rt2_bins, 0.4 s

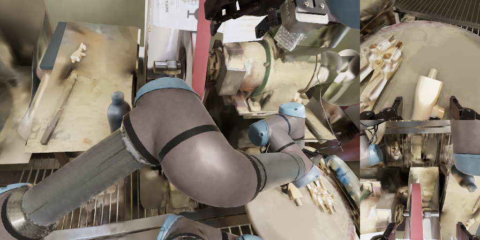R 353 -174 534, 48 2 -87, -3 100 0, 88. L 221 -554 27, -54 -24 -81, -40 91 0, 72. Camera -6 5 722, 60 -20 -77, -12 -98 15

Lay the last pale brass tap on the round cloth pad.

0 128 128 128 128 128 128 0 128 128 140 128 128 128 46
